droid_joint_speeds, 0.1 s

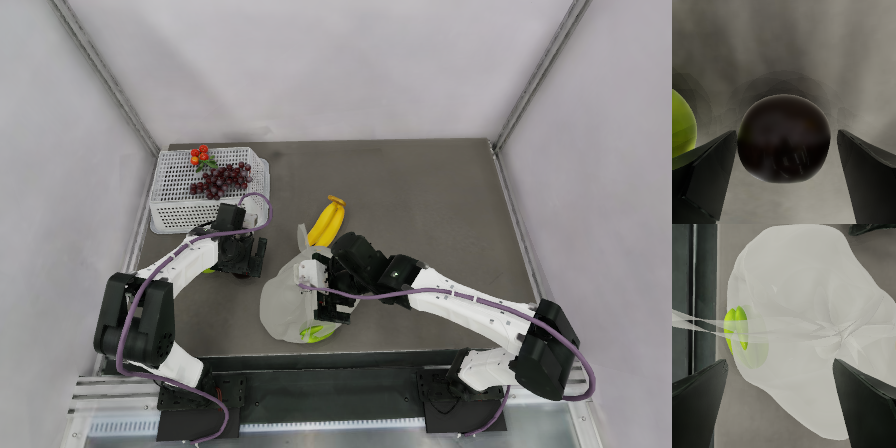R joints 54 80 60 -28 -23 -31, 175 16 161, 2 73 -68, 100 3 7, 87. L joints -14 94 55 -32 -1 -2, 302 235 34, 30 -6 -95, -19 -98 0, 82. Camera -90 -1 969, 49 -2 -87, -3 -100 1

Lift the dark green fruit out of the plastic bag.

[0.27, 0.20, -0.07, 0.09, 0.07, -0.26, 0.00, 0.01, -0.29, -0.02, 0.01, 0.00, -0.01, 0.06]
